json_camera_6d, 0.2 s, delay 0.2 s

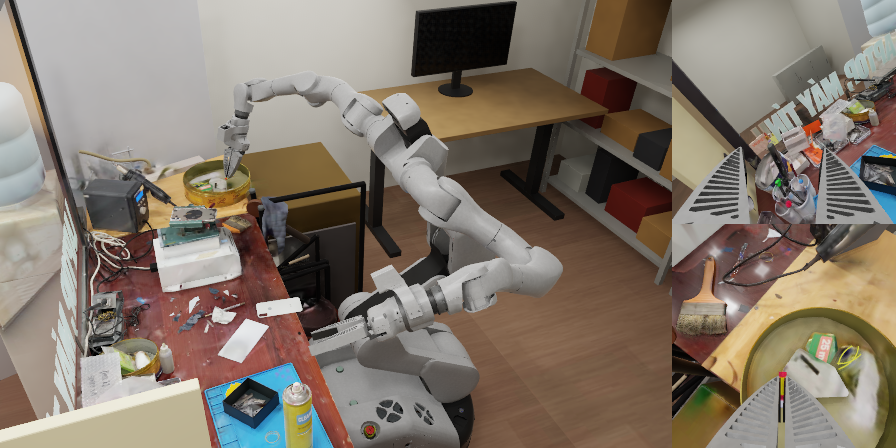R -428 -197 2359, -26 90 35, -80 -40 45, 4. L -39 237 1188, -94 34 2, 0 -5 100, 98. Base. Camera 1275, 0 -83 -56
{"right": {"position": [-0.428, -0.197, 2.359], "rotation": [-0.545, 0.163, -0.822, -0.797, -0.405, 0.448], "gripper": 0.004}, "left": {"position": [-0.039, 0.237, 1.188], "rotation": [-0.337, -0.940, -0.048, 0.000, -0.051, 0.999], "gripper": 0.098}, "base": [0.000, 0.000, 0.000]}

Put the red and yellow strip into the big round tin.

{"right": {"position": [-0.424, -0.198, 2.358], "rotation": [-0.515, 0.163, -0.842, -0.817, -0.392, 0.423], "gripper": 0.001}, "left": {"position": [-0.039, 0.237, 1.188], "rotation": [-0.339, -0.940, -0.049, 0.001, -0.053, 0.999], "gripper": 0.100}, "base": [0.000, 0.000, -0.001]}
